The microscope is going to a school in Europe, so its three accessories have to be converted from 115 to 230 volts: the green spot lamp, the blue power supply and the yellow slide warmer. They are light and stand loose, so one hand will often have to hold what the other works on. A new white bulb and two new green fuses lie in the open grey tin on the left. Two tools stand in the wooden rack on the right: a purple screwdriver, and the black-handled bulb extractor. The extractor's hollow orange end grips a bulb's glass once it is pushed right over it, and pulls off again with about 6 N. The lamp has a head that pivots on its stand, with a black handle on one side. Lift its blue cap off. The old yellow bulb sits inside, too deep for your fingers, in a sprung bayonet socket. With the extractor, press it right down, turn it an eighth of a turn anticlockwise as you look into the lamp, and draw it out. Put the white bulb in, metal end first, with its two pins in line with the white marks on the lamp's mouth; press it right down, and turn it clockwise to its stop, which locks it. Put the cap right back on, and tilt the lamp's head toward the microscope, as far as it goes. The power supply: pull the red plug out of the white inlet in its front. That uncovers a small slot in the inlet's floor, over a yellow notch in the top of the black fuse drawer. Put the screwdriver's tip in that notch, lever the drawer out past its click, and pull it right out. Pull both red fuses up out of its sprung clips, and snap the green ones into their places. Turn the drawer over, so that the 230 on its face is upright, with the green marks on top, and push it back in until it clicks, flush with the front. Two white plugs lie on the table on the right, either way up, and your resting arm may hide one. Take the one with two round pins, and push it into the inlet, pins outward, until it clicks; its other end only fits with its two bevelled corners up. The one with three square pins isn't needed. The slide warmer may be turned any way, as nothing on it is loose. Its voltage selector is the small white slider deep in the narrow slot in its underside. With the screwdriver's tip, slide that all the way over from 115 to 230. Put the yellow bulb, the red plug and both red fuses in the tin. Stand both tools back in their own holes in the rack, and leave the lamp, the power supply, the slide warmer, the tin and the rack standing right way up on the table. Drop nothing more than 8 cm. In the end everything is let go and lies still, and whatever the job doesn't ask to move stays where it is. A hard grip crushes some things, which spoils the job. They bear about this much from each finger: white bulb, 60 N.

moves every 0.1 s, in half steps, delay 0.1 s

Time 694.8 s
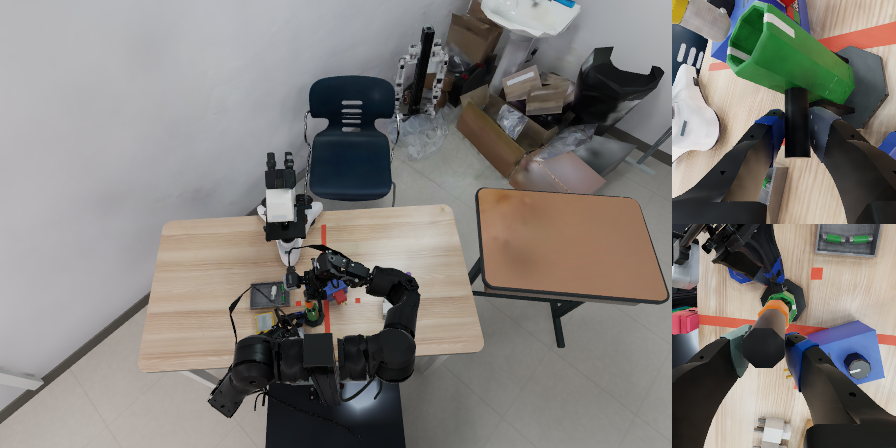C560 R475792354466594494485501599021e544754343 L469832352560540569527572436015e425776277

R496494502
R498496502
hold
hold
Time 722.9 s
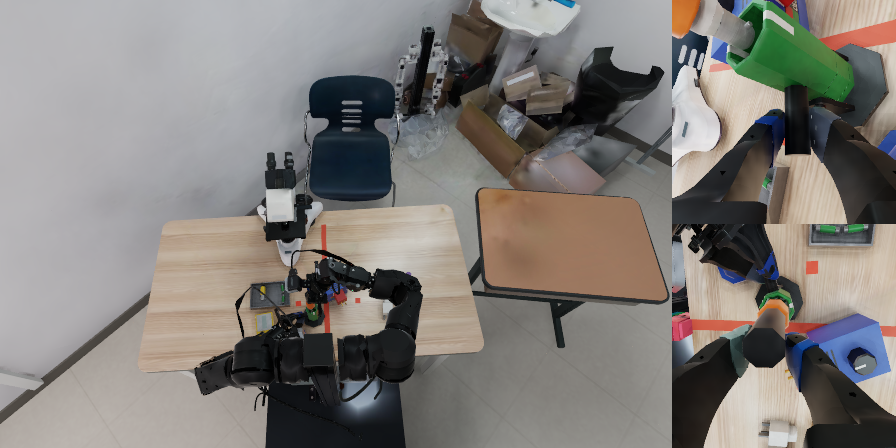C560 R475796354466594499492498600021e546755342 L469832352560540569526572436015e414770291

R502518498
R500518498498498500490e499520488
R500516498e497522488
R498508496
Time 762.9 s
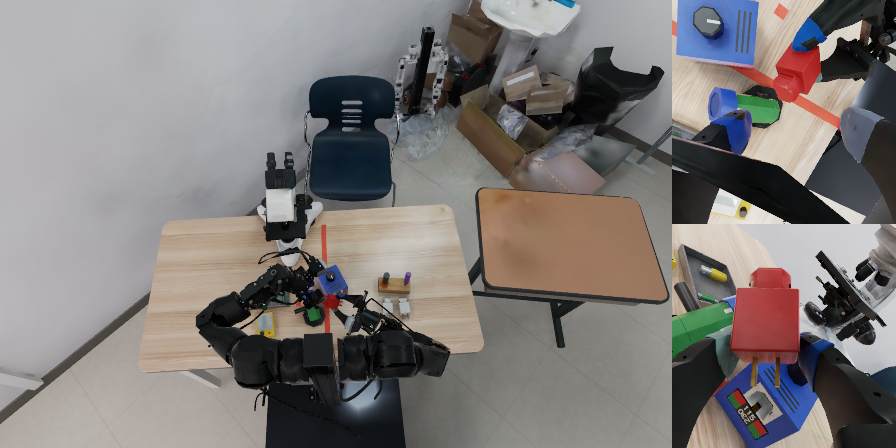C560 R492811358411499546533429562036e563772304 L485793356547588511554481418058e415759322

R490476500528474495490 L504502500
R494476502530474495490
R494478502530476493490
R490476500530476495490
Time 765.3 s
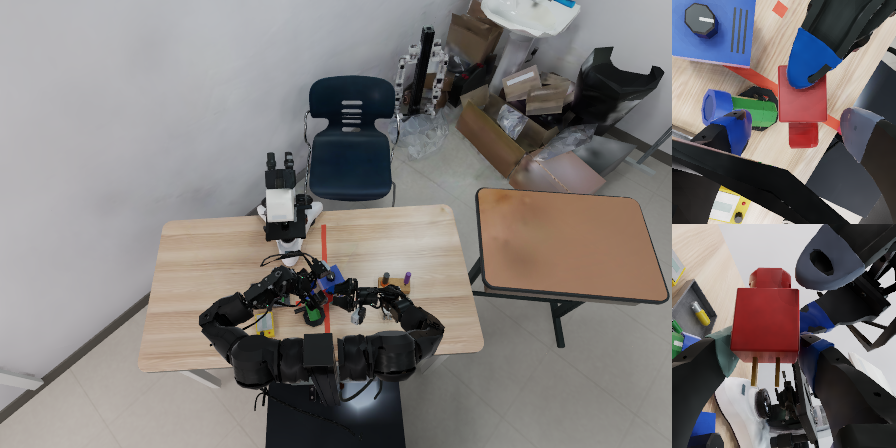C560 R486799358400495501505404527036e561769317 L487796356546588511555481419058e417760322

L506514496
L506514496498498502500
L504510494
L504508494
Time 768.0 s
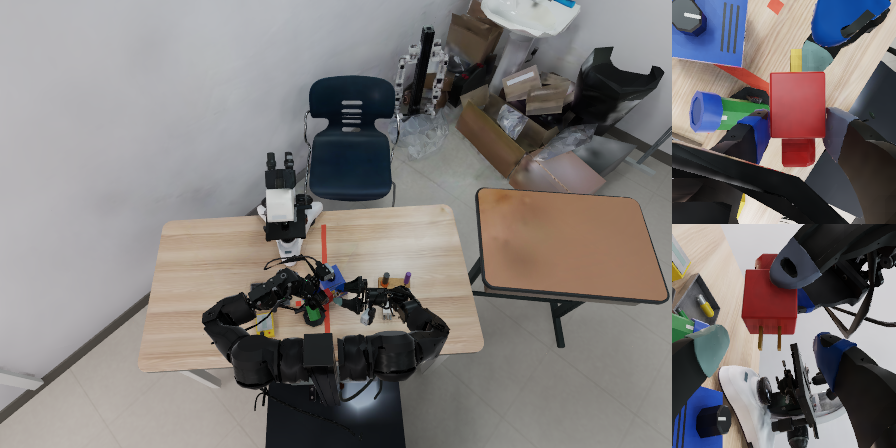C560 R496800358400495505507405529057e564767314 L487800356545588511558481421032e416760321

R542504510476524499491 L431532515508472504490
R532504507478520499491 L437530513506472502490
R520502507482516501494 L447526512504478500490
R520502509482518499500 L445528514506476502490
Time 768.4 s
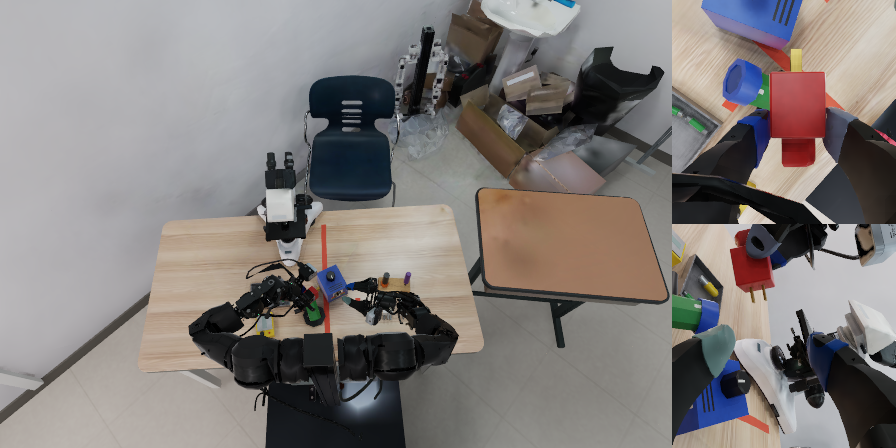C560 R502801360402497521512410543049e569765310 L474805359540588523572485432032e410758313

R524502509478520499500 L441530515508472502490
R520500505482516499500 L446528510506478504490
R522502505482518499500 L447528512506476504490
R524502509478522501500 L443532518508470502490
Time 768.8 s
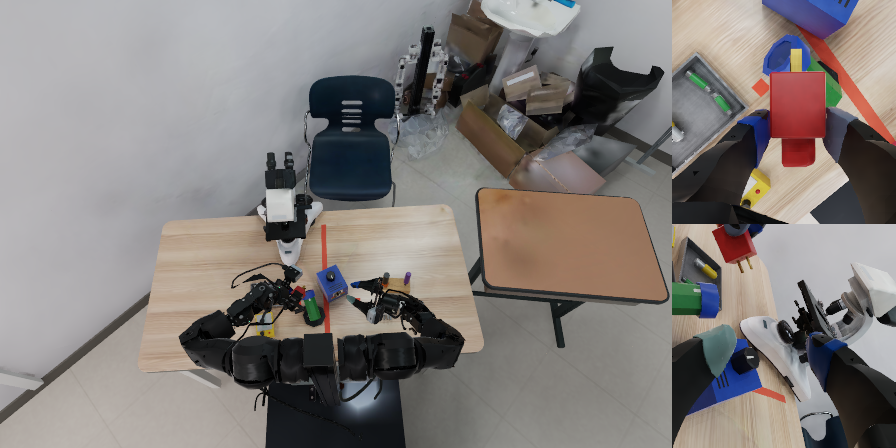C560 R506801362406501534519417553048e572763306 L464810362534587534583489445032e406757307

R520502505484514499500 L455526512506478502490
R520502505482514499500 L460528510506478502490
R526502511476522499500 L457532516508470500490
R532502509472526499500 L447542518508464502490
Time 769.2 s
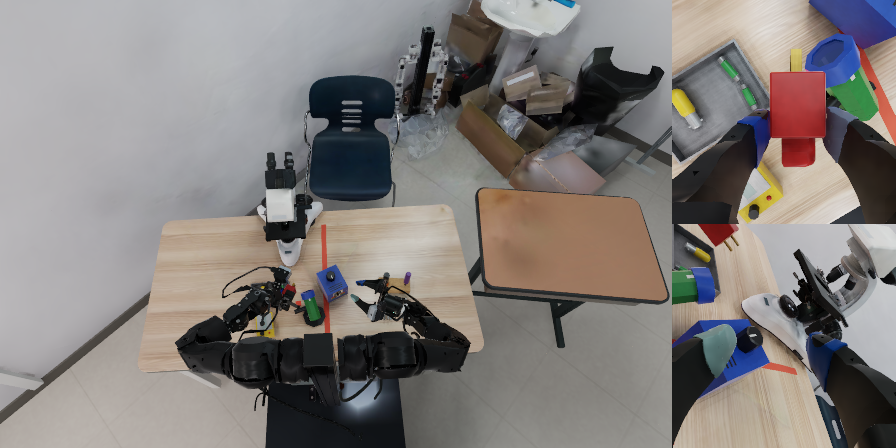C560 R511802365412507547527426562048e575760303 L454816366526586545592493461032e406757304

R530502509472526499500 L449544518508464504490
R528502509474524499500 L459542518508466504490
R528502509474524501500 L465542518510466502490e525540485
R528502509474524499500 L465542520510466502490e529544485
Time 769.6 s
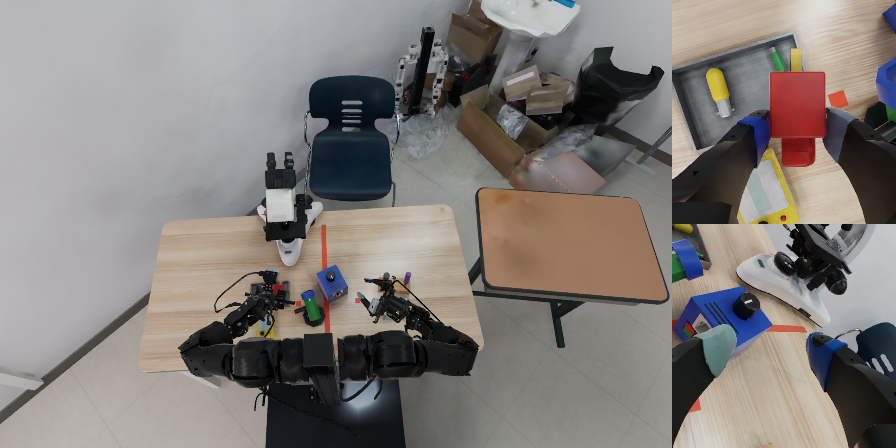C560 R517803367423518561540439569048e578755300 L445824370511583555599498485032e408762302

R528502507472524499500 L465544518508464502490
R528500507472526501500 L473550515508472502490
R528502509474524499500 L481556511506480500490
R526502509474524499500 L490560502502488500490
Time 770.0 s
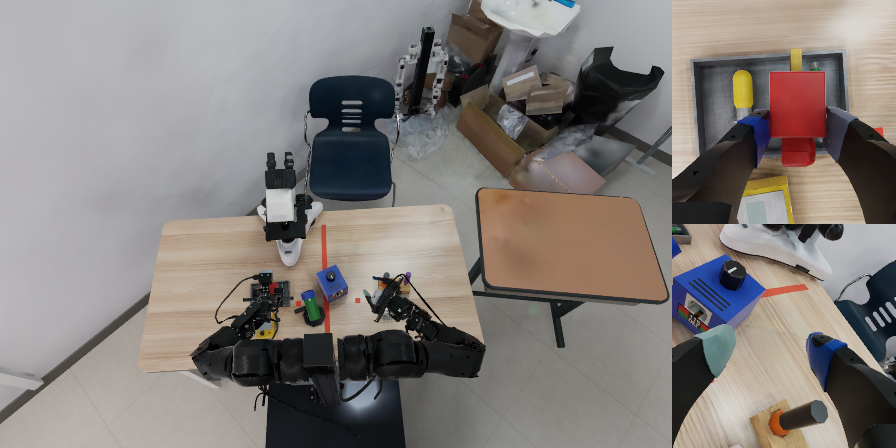C560 R523805370436532570553453571048e581751299 L439833374498579561600499505032e414769300

R528500509474524499500 L496558498
R528498511474524499500 L500538496
R529496515476526499500 L500518496e516514493
R527496515476526501500 L502506500500502500514e512510491
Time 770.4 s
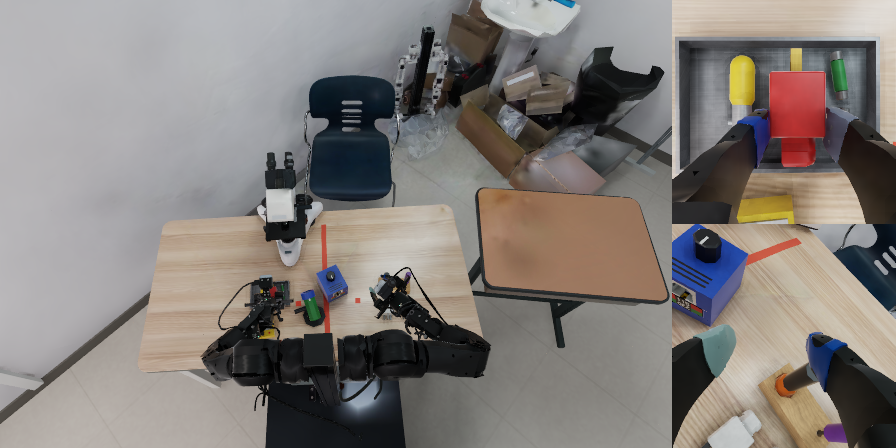C560 R530806372450547573567467567048e582747298 L438841374496579561600500507032e418772300

R525498513476526501500 L504504498498500498508
R525496513476524499500 L500504496498500500506
R525496513476524499500 L502504496
R527498515474526499500 L502504496
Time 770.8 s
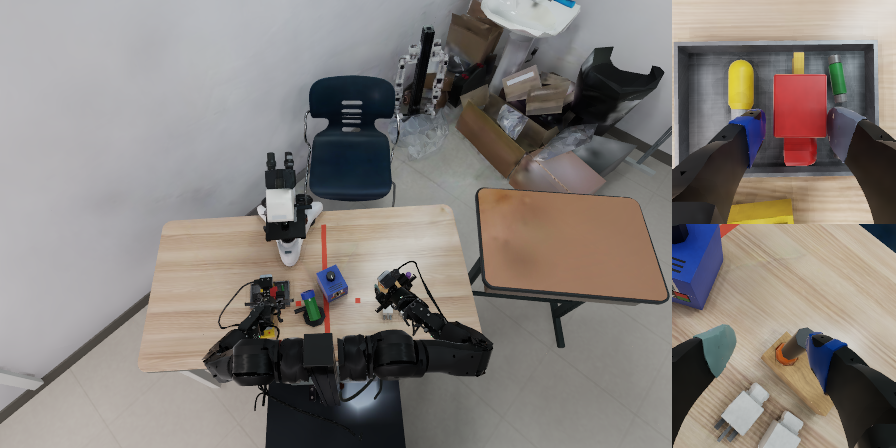C560 R535807374464561570579479558048e583746299 L438841374497579561600499507040e419773300

R529500513474526501500 L502504496
R527498515476526501500
R527498515474526499500
R527498517476526501500
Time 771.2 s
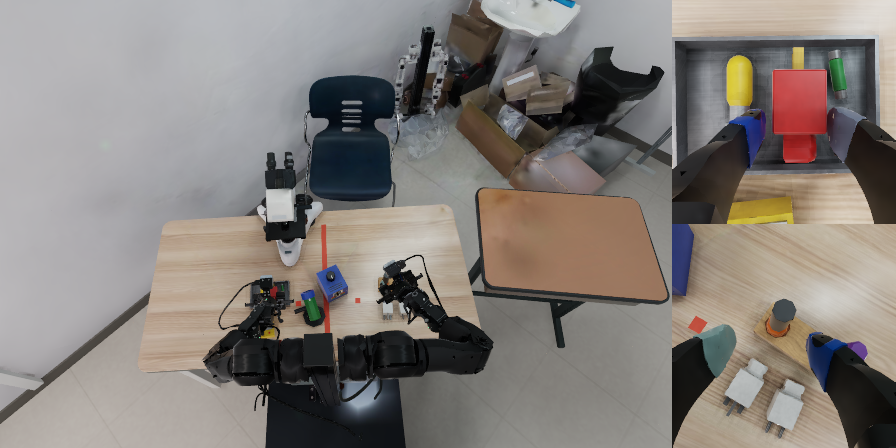C560 R541808375477576561588490546048e582746301 L438841374497580561600499507040e419774299

R531498519476526499500
R533500517474528499500 Le508506492
R529498519476528501500 Le508508492
R531498519476528499500
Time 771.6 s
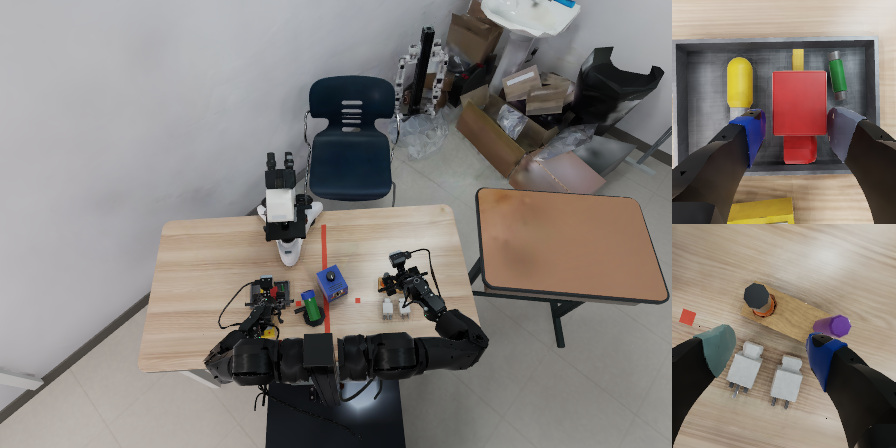C560 R547809377488586549596497529048e580750305 L439841374497579561600499507040e420774299

R533498519476528499500
R531500517476528499500
R531502515474528499500
R529502515474528501500
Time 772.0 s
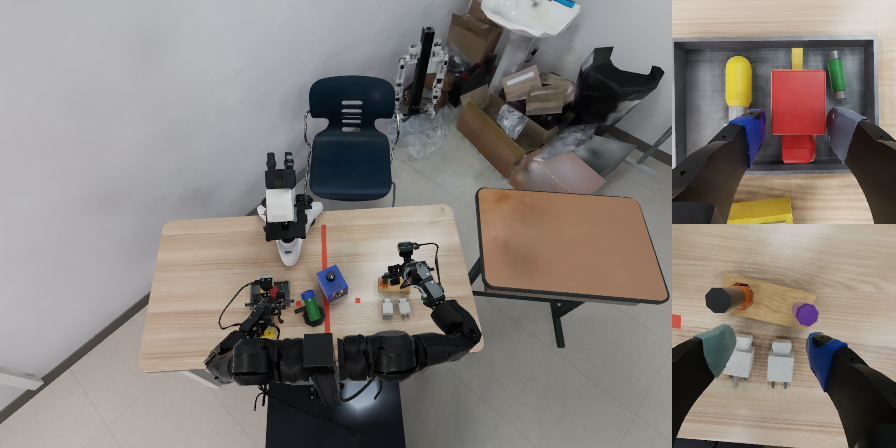C560 R554809380497594533599499510048e577753312 L439841374497579561600499507040e420774299

R531502515474528501500
R525510513480522499500
R518516509486516497500
R512518505490512500500
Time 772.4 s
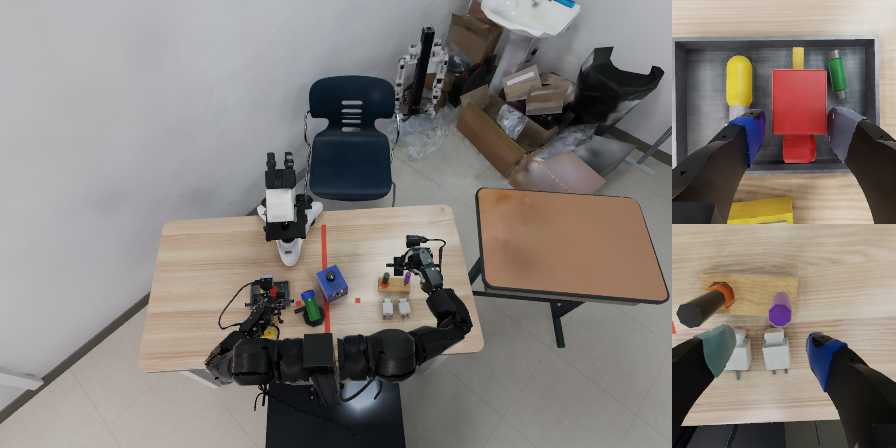C560 R558811382501598520600500495048e573754319 L439841374497580561600499507040e420774299

R510512504492508500500
R508512500
R504514498 Le508506492
R502516496 Le508508492
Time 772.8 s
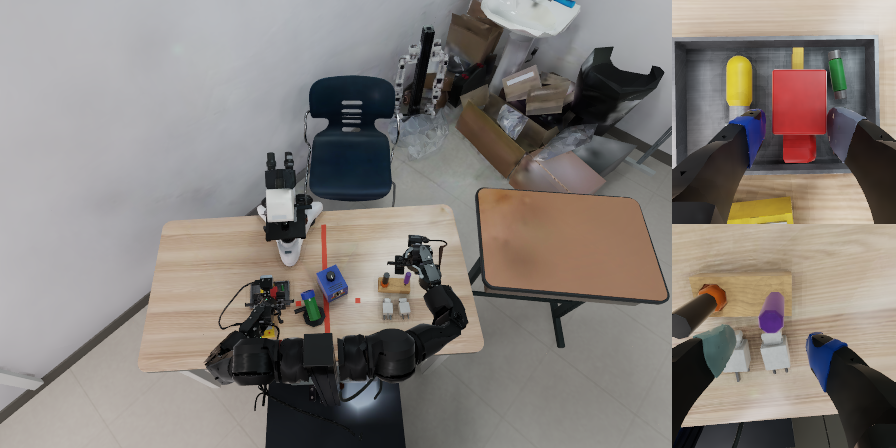C560 R559813382502599517600500491048e571755321 L438841374497579561600499506040e420775298

R502516496
R502510498
R502504498
hold
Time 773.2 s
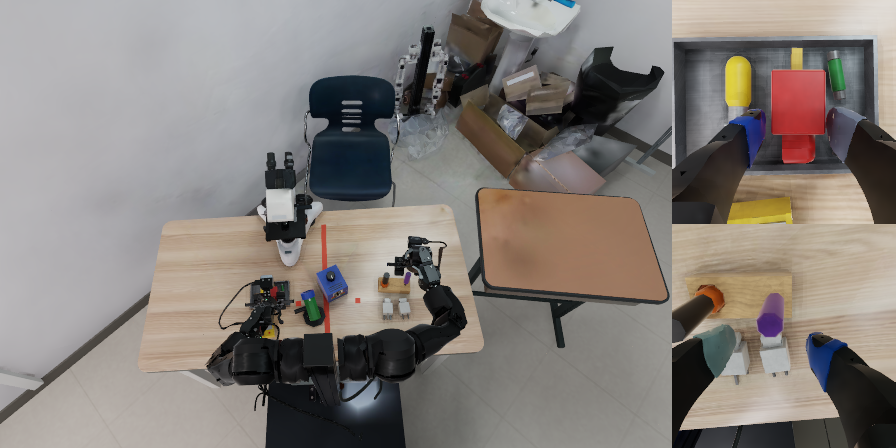C560 R559815382502599516600500491048e571756321 L439841374497579561600499507040e421775298

hold
hold
hold
hold
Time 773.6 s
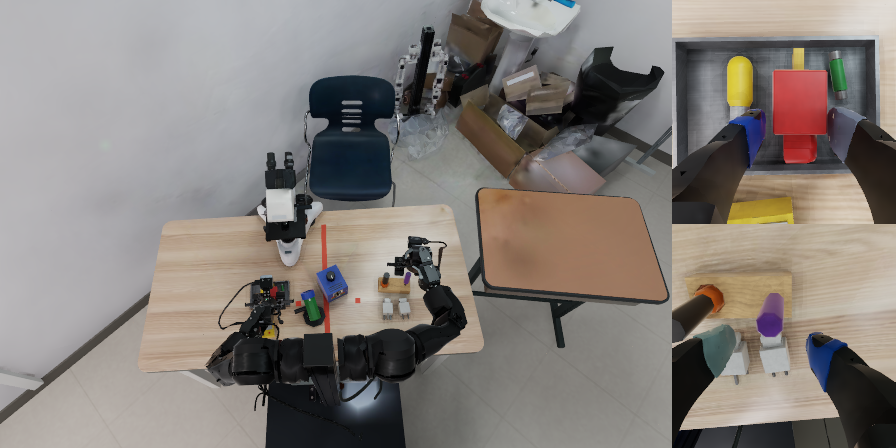C560 R559815382502599516600500491048e571756321 L438841374497579561600499507040e421775297

R502522498 L498474498
R500544498500498500500 L494450496500498500500
R498558494 L491442486512496503500
R498560496496498500500 L493452470520496503500
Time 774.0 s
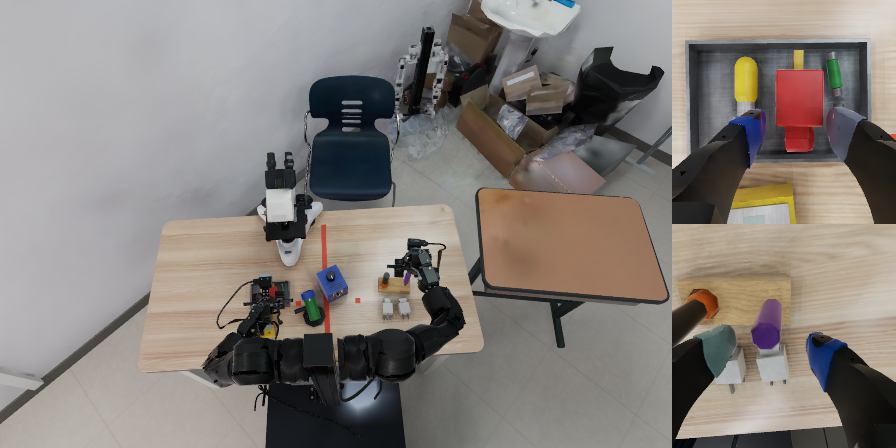C560 R559822382502599517600500493048e569758321 L437834373495578563600499509040e418773293

R500558496 L497476442526496503500
R498556496498498500500 L495488432530496503500e512496406
R500534496 L496500450516498503500e517502435
R500516496 L496502452516494499525
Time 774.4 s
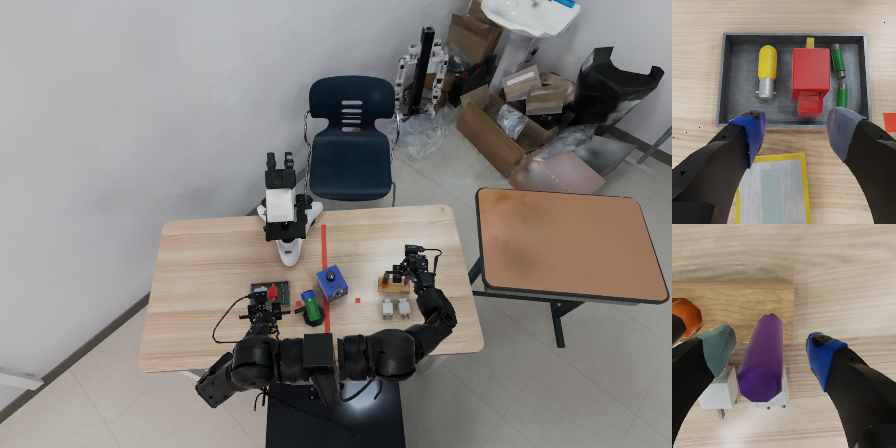C560 R559832381502599515600499494048e566761322 L436832361492568573599500511040e418771281

R502506502 L492488450530494501525
R500504502 L496502452516496501513
R498502500500500500460 L496506454512498503525
R500500502500500500460 L490492464522496505524e528496455
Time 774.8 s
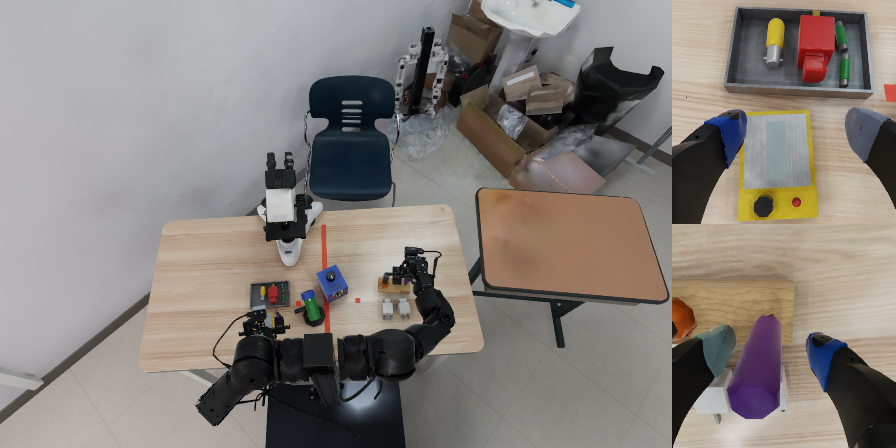C560 R560833381502599515600499494035e565762322 L435829354489554584599499514075e421770271

R498498502500500500466 L492500454516496503513e532496453
R498500502500500500482 L493502468510494500500
R498500500500500500482 L493506482510496502500
R500500500500500500482 L497510486510498500500
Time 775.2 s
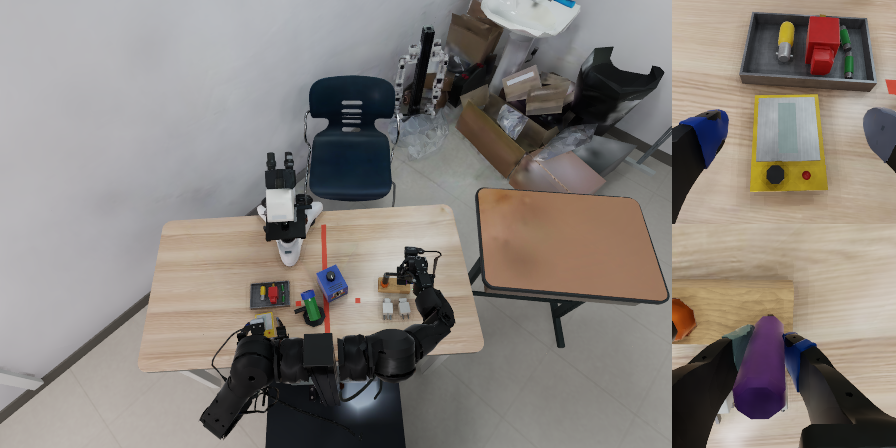C560 R560833381502599515600499494019e565762322 L434830347486545588599499516088e425769265

L497514484508498500500
L495510488508498502500
L496506494
L498508500
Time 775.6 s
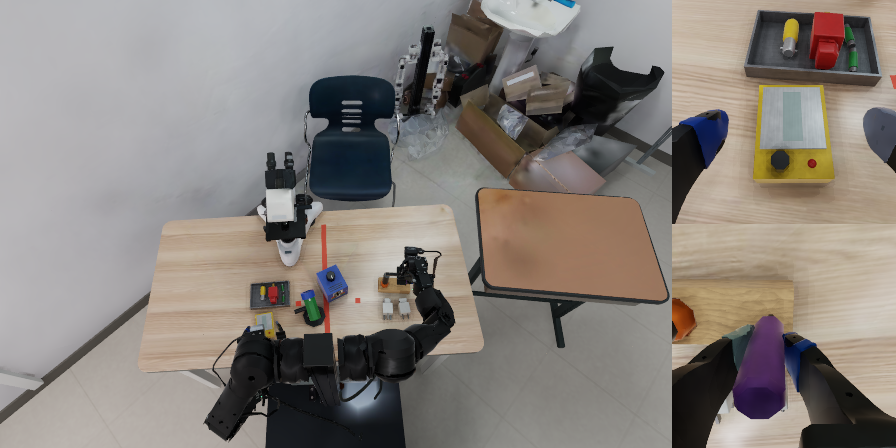C560 R560833381502599515600499494019e565762322 L433832344485542589598499517088e428771264

L500510504
L500512506500500500500
L502506508
L502500506
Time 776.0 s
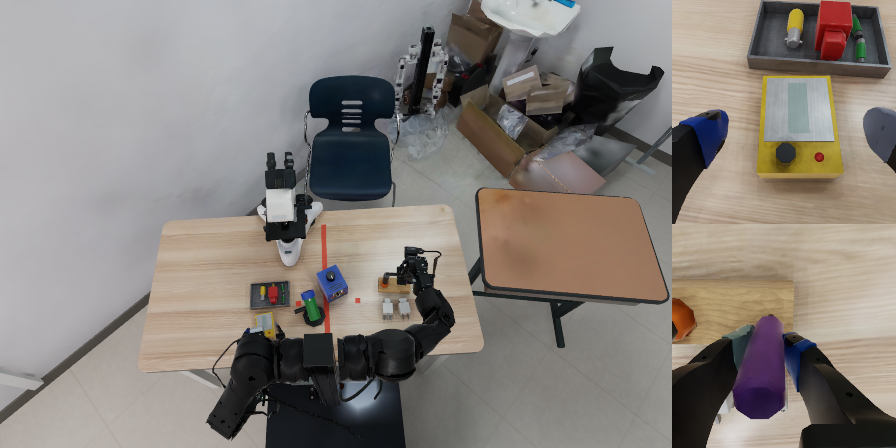C560 R560833381502599515600499494019e565762322 L433835344484542589598500518088e428771265

L502498504
L502498504
L502498504
L502498504
L502498502
hold
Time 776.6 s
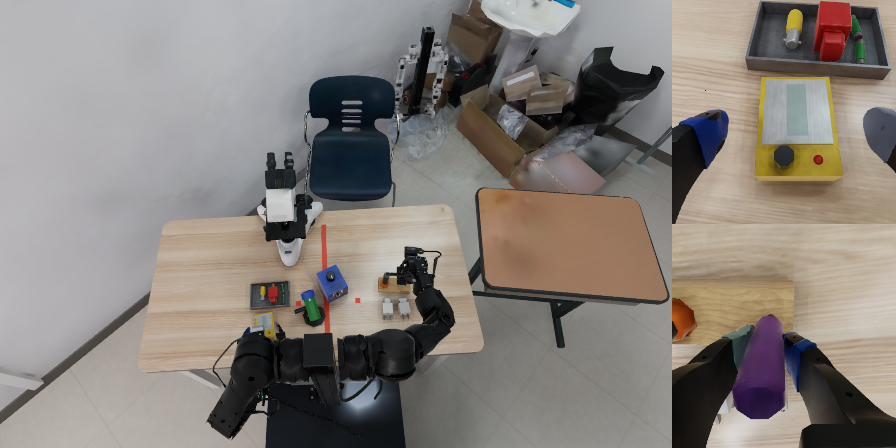C560 R560833381502599515600499494019e566762322 L433835345484542589598499518088e429772266

hold
R500494500506502500490 L500514506
R502488500512502499490 L499530512502502500500
R500480498508500498490 L499538514
R500474496 L497542514502502502500
R500468502504500502490 L500528508
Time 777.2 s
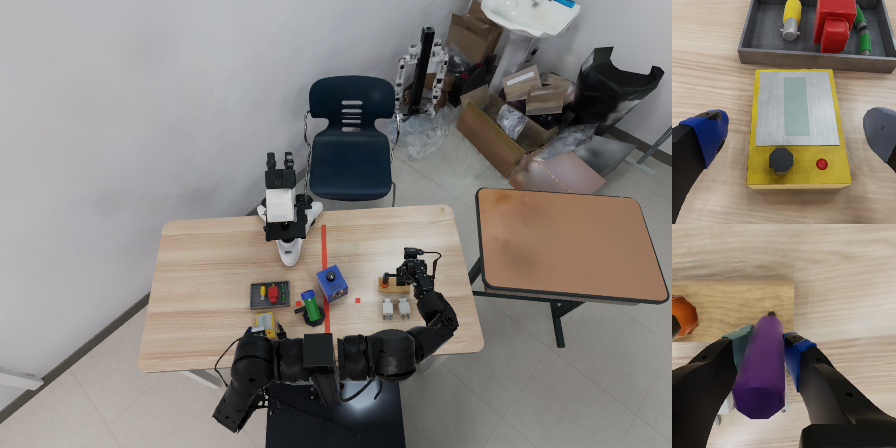C560 R559830381503598520600498494019e568761320 L433841347486541590599499516088e431775269

R502464506 L498516504
R502464504 L500504500500500502460
R502468502 L500500500500500502460
R502474504 L500500500502500500460
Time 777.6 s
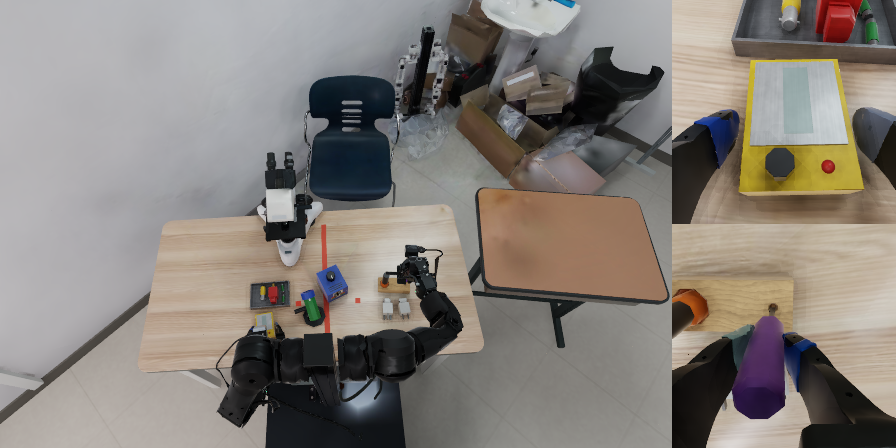C560 R559825381502598520600499494019e570759319 L433843348486541590599500516060e432777272

R502478504 L500500500500500500460
R502480504 L500500500500500500460
R502478504 L500500500500500500460
R502478504
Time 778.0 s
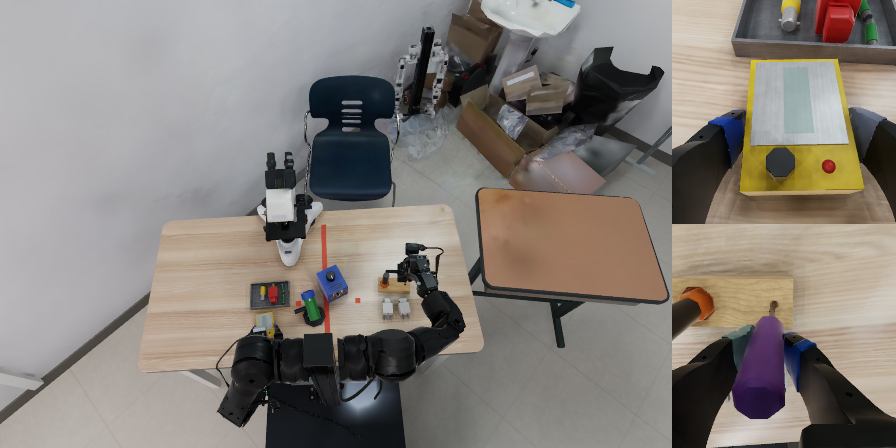C560 R559822381502598521600499494019e571758318 L433843348486540590599500516060e433777272

R502478502
R502482502
R504488504
R502492504
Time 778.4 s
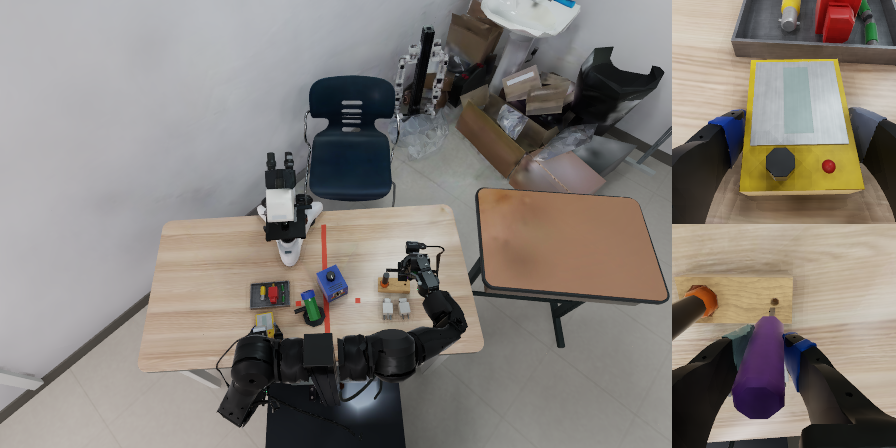C560 R559820381502598521600499494019e571757318 L433843348486540590599500516060e433777272

R502492502
R502494502
R502494502
R502496502
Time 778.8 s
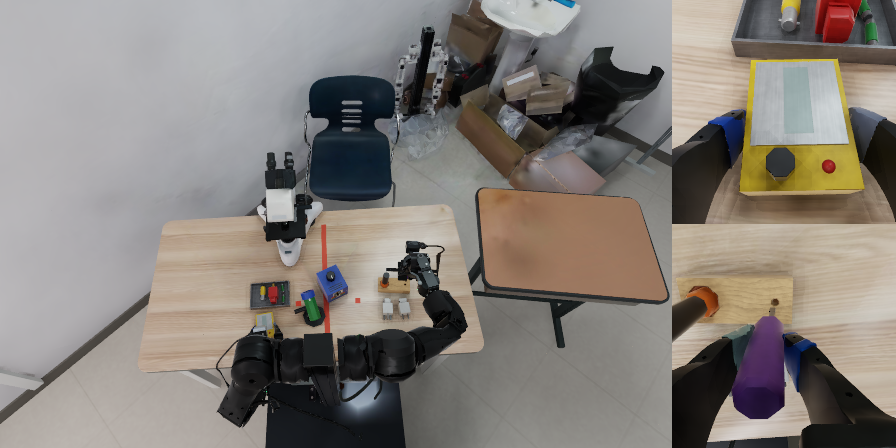C560 R559819381502598521600499494019e572757318 L433843348486540590599500516060e432777272

hold
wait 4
R488492499512492497490 L496472498
R476486501526482493490 L492442498498498502490
R466484499530476493490 L509434512492500490490
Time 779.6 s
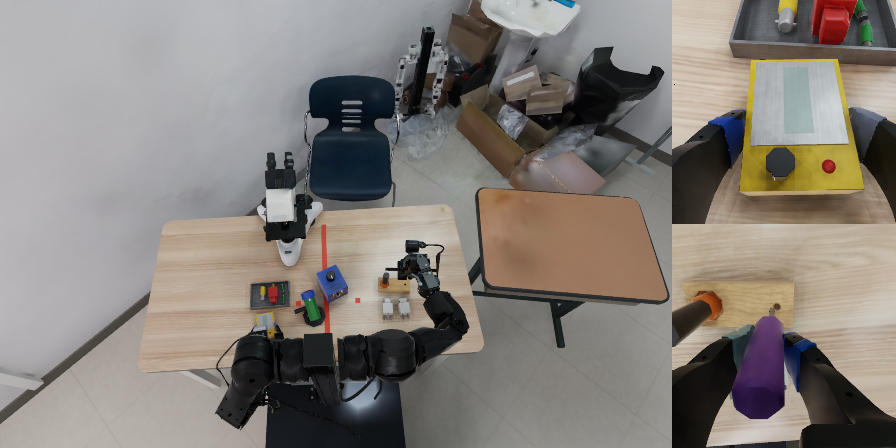C560 R557817383503595531600497499019e573757316 L433839347485542589599501516060e430775270

R462484496528476495490 L533442527487504475490
R462482496530476495490 L548446540485508469490
R462484494530474495490 L546450544483508469490
R462486494528474495490 L546456542483508469490
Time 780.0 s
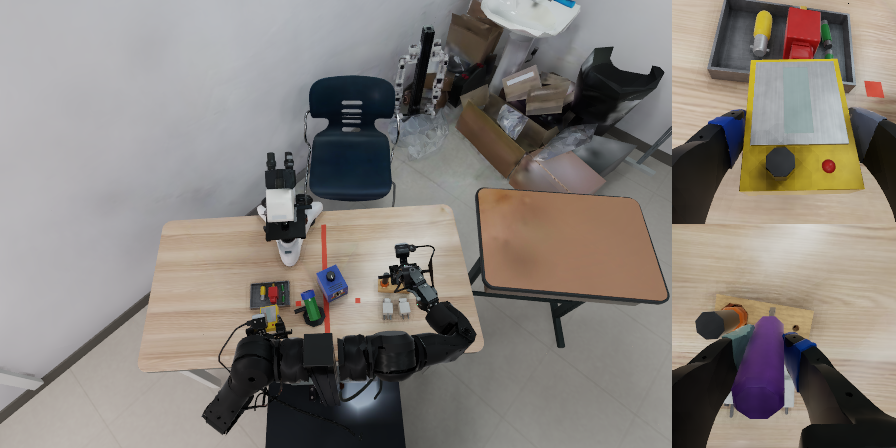C560 R550813383499586551599492515019e576755309 L441831352498558582598483514060e424771269

R464484496528476495490 L548452544485508469490
R462484496528476495490 L546454542483508469490
R462486492528476495490 L546454542483508469490
R462488490528476495490 L546454544483508469490
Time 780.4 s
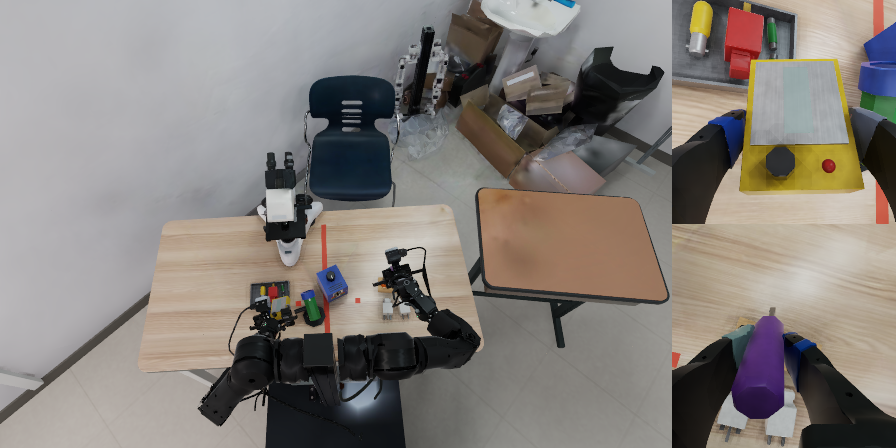C560 R543808384492572569595484528019e578754305 L451825358517568571592464513060e421772275

R462490488528476495490 L548456544483508469490
R460492488528476497490 L548458542481508469490
R457492486528476497490 L550458540481508469490
R461496484526478495490 L548458542481508469490e526526555
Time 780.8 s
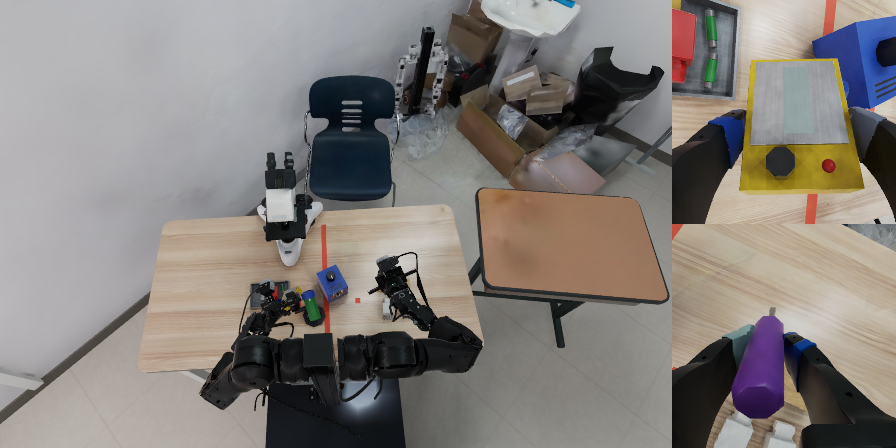C560 R535804383481556581588474539019e579754302 L461818365536573558583446515060e422775285

R465498484526478495490 L548458540481508469490e534526556
R465498482528478495490 L546458542481506467490
R463500480528478497490 L544458542481506469490
R465504478526478497490e489520481 L544460542479506469490
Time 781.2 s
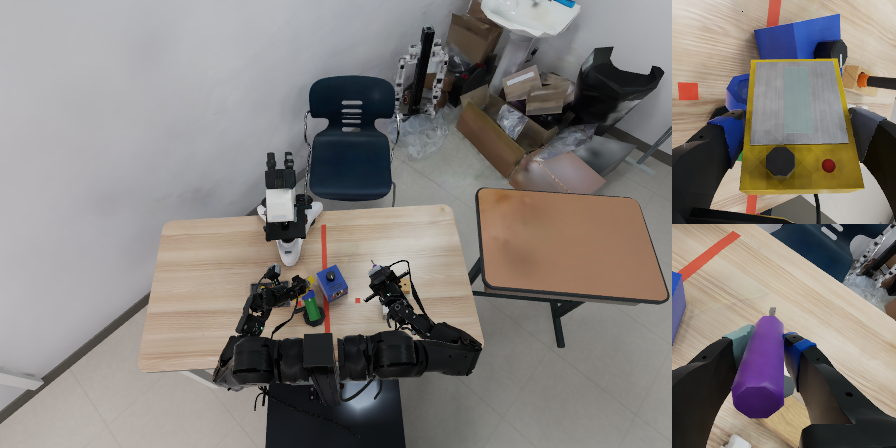C560 R527801381469537587580461545019e578755300 L471811372555571544571432520060e427779296

R467504479526478495490e489522481 L548460538479506467490e549512564
R467506477526478495490 L550460536479508467490e557510563
R467504479528478495490 L548458538479506467490
R467508475528478495490 L544460540479506469490
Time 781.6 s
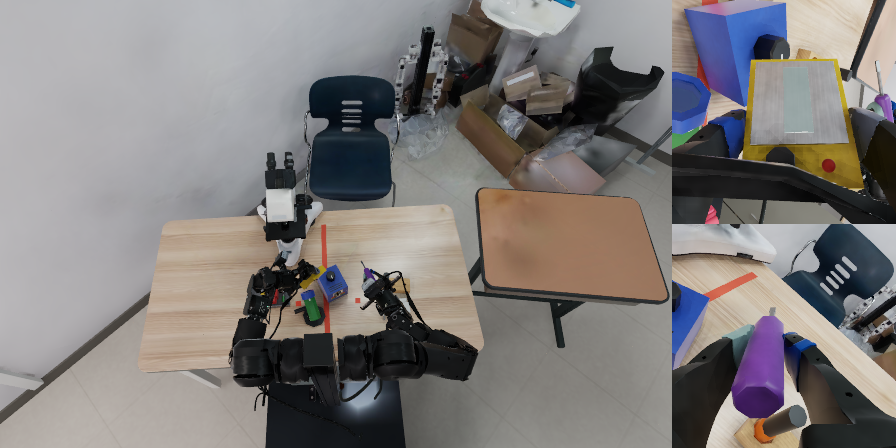C560 R520799378455519587571448548019e576759298 L481804378572563530556422528060e435780309

R465510470528478495490 L548458538479508467490
R467510471526478495490 L529474523487506479490e536492540
R465510470526478497490 L510488508496502492490e527500515
R467508475528480495490e472532489 L502494502
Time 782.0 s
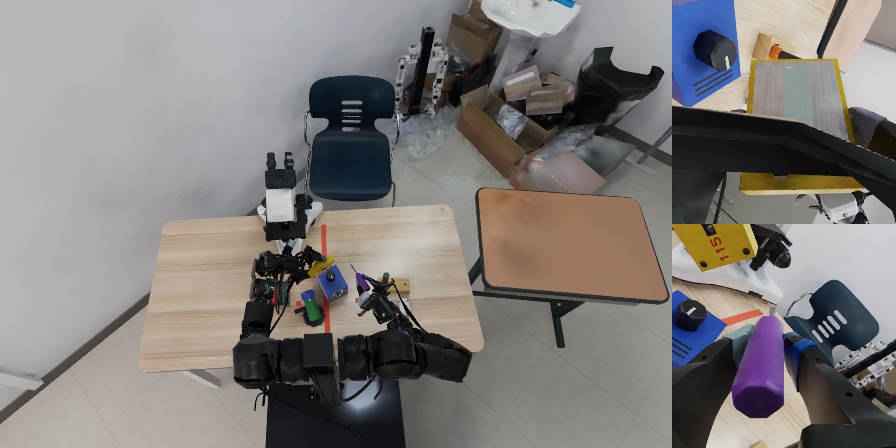C560 R513799372441502581561436546019e573763297 L486799383581555522546418534060e440778318

R465508474530480495490e468534489 L502496500
R469506477528480497490 L502496498
R469508475528480495490 L502496498
R469506477528480495490
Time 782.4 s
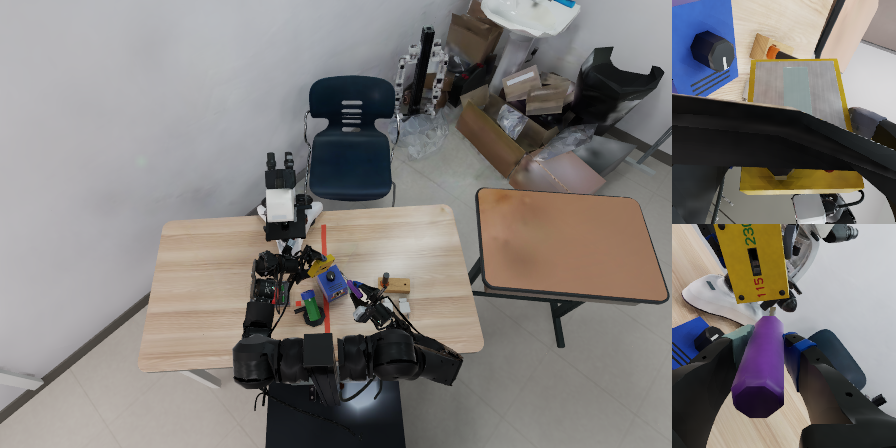C560 R506798367430487570553424539019e568768297 L486799383581555522546418534060e441778318

R469508477524480495490
R479508483516486497490e472524491
R484508499506494498490e475522487
R491506512
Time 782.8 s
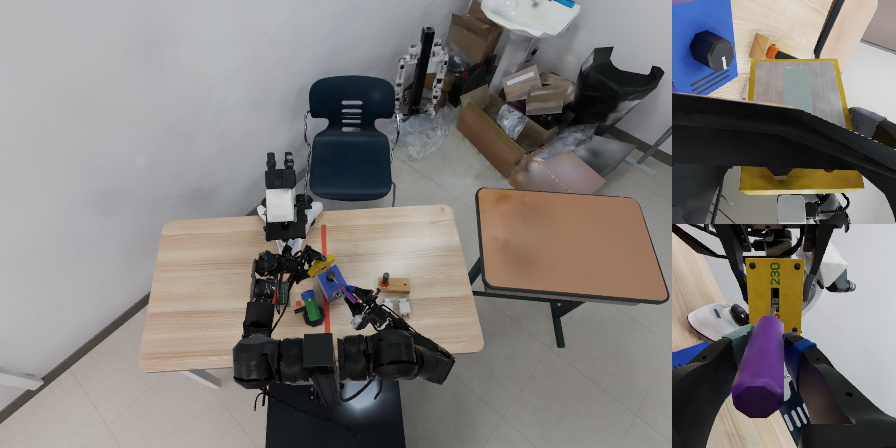C560 R501799364422480560547419534019e564772297 L486799383581554522546418534060e441778318

R489506512
R490504510
R490504510
R490506508
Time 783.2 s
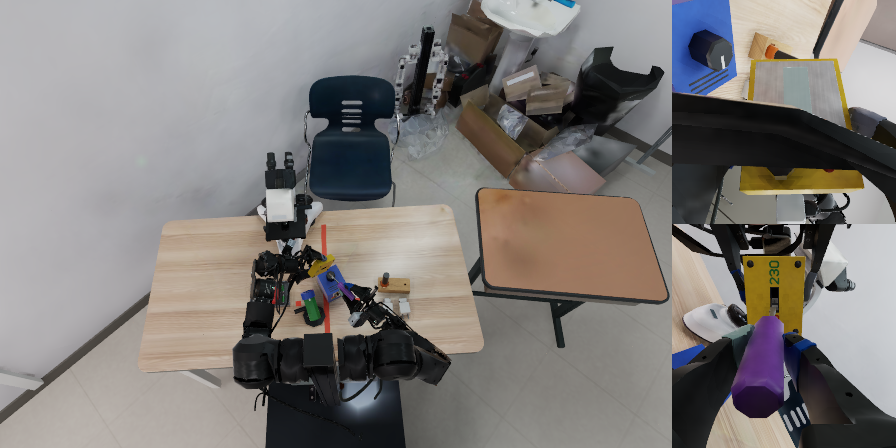C560 R500799367423480560547419534019e562774298 L487799383581554522546418534060e441778318

R488506509e482512493
R490506504e482512489
R498504502
R498506496
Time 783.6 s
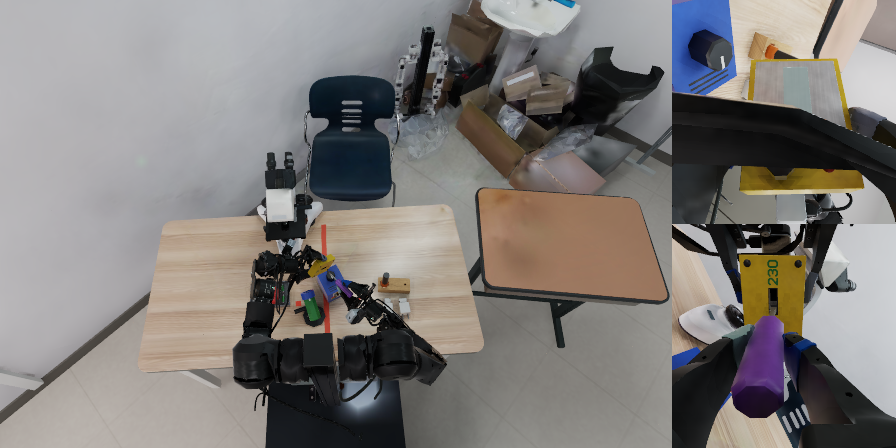C560 R498798368423480560547418533019e560775298 L487799383581554522546418534060e441778318

R498506496
R498506496
R498506496
R498504496
hold
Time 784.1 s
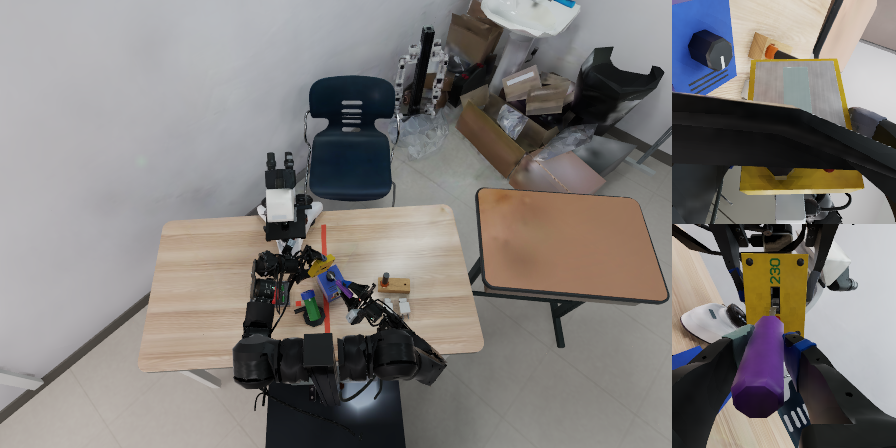C560 R498799368423480560547419534019e560775297 L487799383581554522546418534060e441778318

hold
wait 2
R502498506
R504496510
R504494510
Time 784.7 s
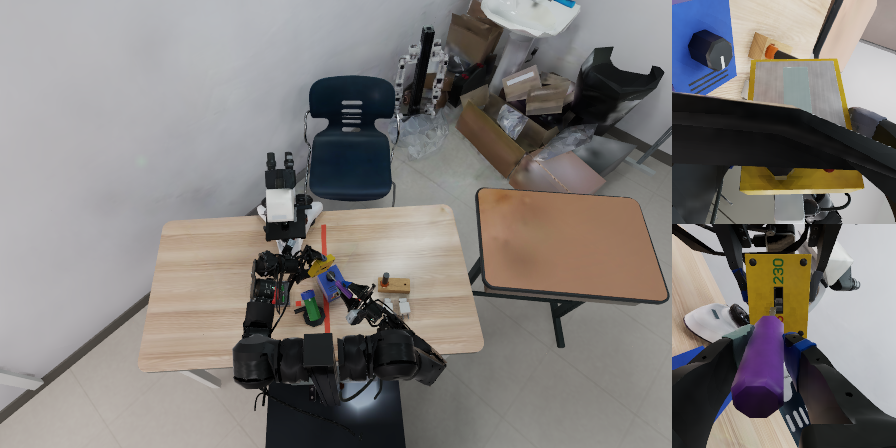C560 R498799368422481560547419535019e560775297 L487799383581554522546418534060e441778318

R500496510
R496500510
R494502510
R494502508
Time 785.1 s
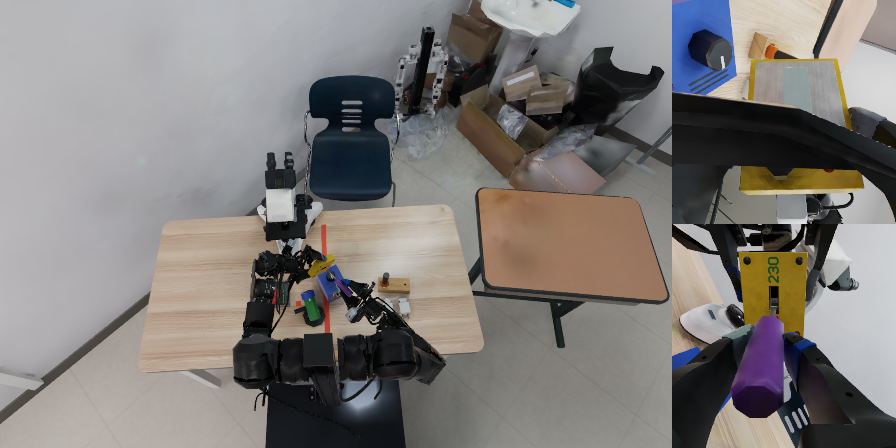C560 R498799370423480560547419534019e559775298 L487799383581554522546418534060e441778318

R494500508
R494500510e488508497
R491500512e486508499
R495496514
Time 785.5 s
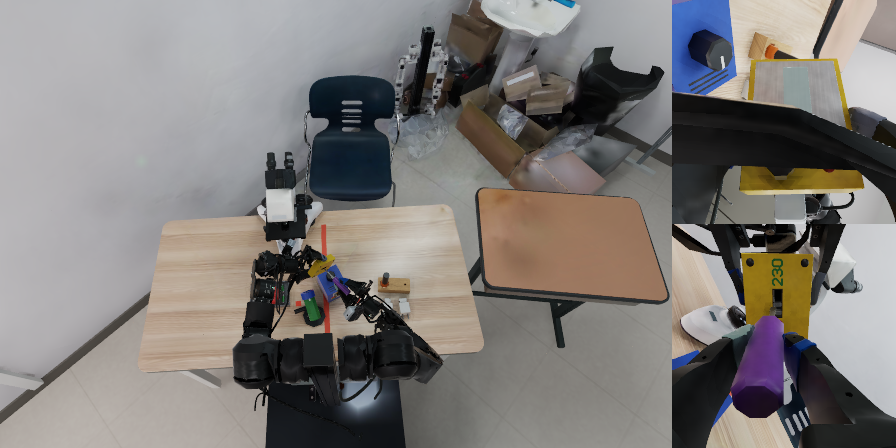C560 R496799371422481559547419535019e557776299 L486798383581554522545418534060e441778318

R493498514
R491498516
R491498514 L502500496
R495496512 L506500494
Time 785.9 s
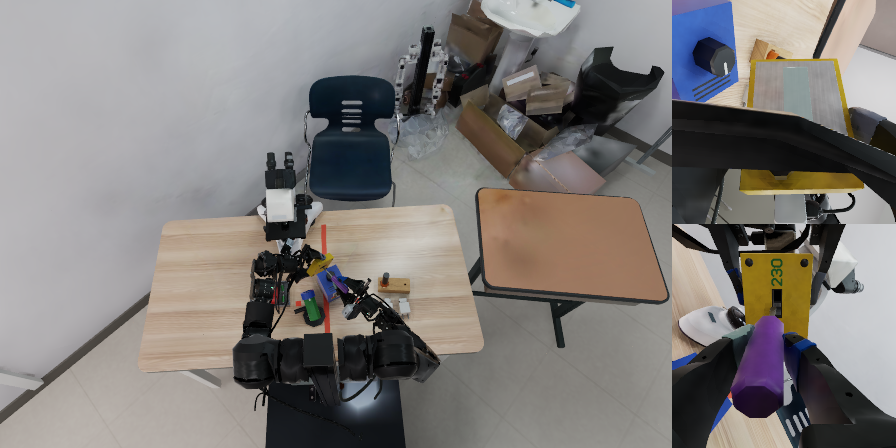C560 R495799372422481559546418535019e556777300 L485799384580555525546418534060e441778318

R500494510 L508500492
R500494508 L508498490
R500496508 L508498492
R500496508 L508498492
R500496508 L508500490
R500496508 L508500490
R500496508 L508500492
R506496504 L508500492
R510494500 L508498490
R510494498 L508498490
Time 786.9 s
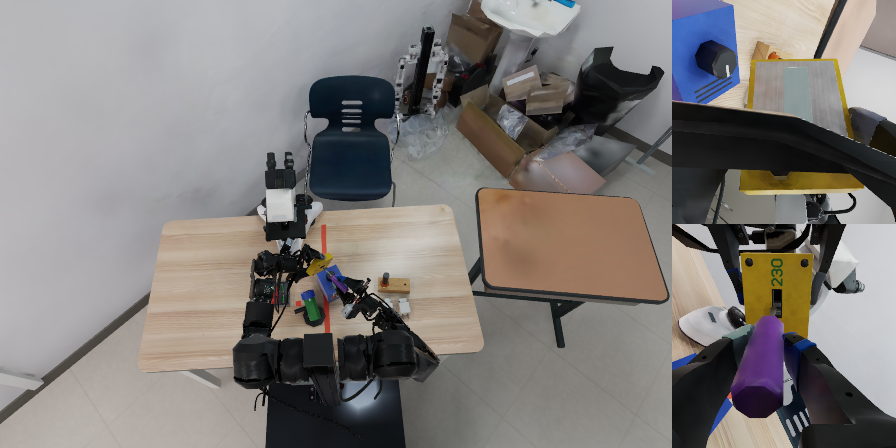C560 R495799372422481559546419535019e556777300 L485799384580555524546418534060e441778318

R512494499 L508498494
R516494499 L506500496
R516496497
R516496497
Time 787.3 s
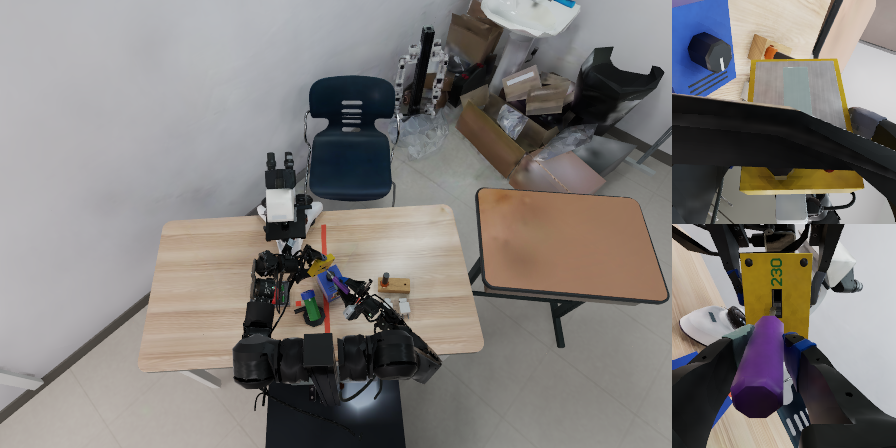C560 R496799371422481559547419535019e557777299 L487798383582554522545417534060e441778318

R508498502 L496502502
R498500506 L494502506
R496500506 L494502506
R494498510 L494502504
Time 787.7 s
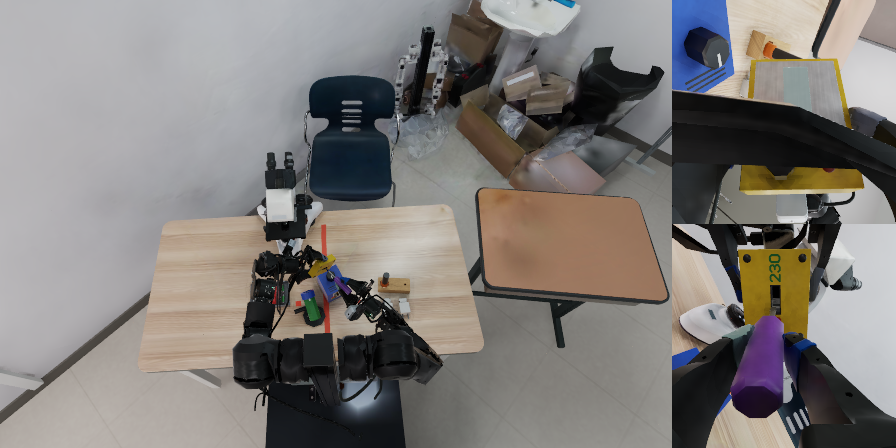C560 R497799371422481560547419535019e557776299 L487798383582553522545417534060e441778318

R493496512 L496502502
R491494514
R489494514
R491494512 L504498496
